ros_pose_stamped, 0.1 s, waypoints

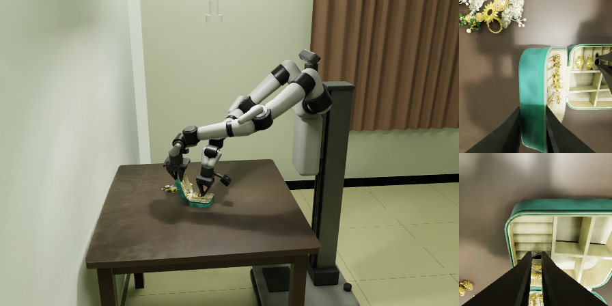R 475 134 36, 16 -7 -98, 34 94 -1, 9. L 579 138 110, -6 -20 -98, -95 32 -1, 20. Camera 531 1799 831, -10 -93 -34, -99 10 0
right_pose: {position: {x: 0.4746, y: 0.1343, z: 0.0361}, orientation: {x: 0.172, y: 0.981, z: -0.021, w: 0.087}}
right_gripper: {position: 0.0091}
left_pose: {position: {x: 0.5792, y: 0.1383, z: 0.1102}, orientation: {x: 0.578, y: -0.809, z: 0.064, w: 0.083}}
left_gripper: {position: 0.0204}

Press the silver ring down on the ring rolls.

right_pose: {position: {x: 0.4745, y: 0.1343, z: 0.0362}, orientation: {x: 0.172, y: 0.981, z: -0.021, w: 0.087}}
right_gripper: {position: 0.0088}
left_pose: {position: {x: 0.5853, y: 0.1363, z: 0.1086}, orientation: {x: 0.577, y: -0.810, z: 0.063, w: 0.084}}
left_gripper: {position: 0.0351}
